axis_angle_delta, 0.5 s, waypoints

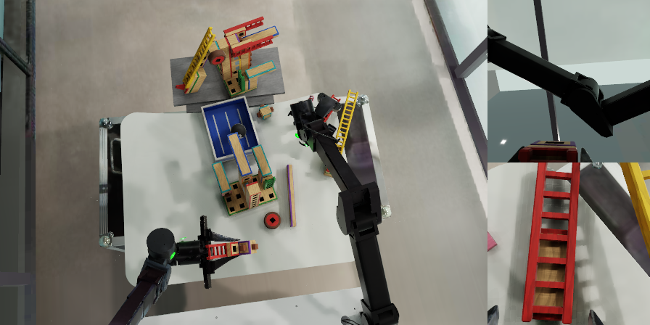R 592 -275 39, 42 -39 -82, -68 -73 0, 53. L 225 31 228, -3 -99 -12, 99 -4 9, 31. Camera 150 25 1200, 29 -4 -96, -13 -99 0

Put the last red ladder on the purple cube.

right position: 1.3 -1.3 -2.4; rotation: 0.66 -0.49 0.56 0.4; gripper: 5.0
left position: 0.0 0.0 0.0; rotation: -0.45 -0.29 -0.84 0.1; gripper: 1.6
